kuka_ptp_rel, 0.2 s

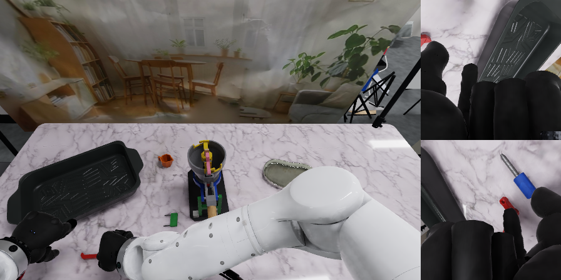R joints -26 -91 -29 -85 -59 16 16, 286 217 38, 11 -4 -99, -38 -93 0, 27, tips -18 -130 186, -3 -169 195, -24 -135 99, -2 -129 88, 10 -129 84. L joints 49 8 7 -126 50 32 1, 293 374 101, -2 0 -100, 100 8 -2, 26, tips -15 137 198, -2 167 188, -23 135 90, -9 132 79, 7 126 76. Camera 96 -11 705, 68 0 -73, 0 -100 1

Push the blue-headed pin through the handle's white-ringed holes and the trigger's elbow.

R: PTP_REL {A1 -1.03, A2 -0.11, A3 -0.58, A4 2.21, A5 -0.27, A6 -0.26, A7 -1.72}
R: GRIP(30.1)
L: GRIP(25.5)
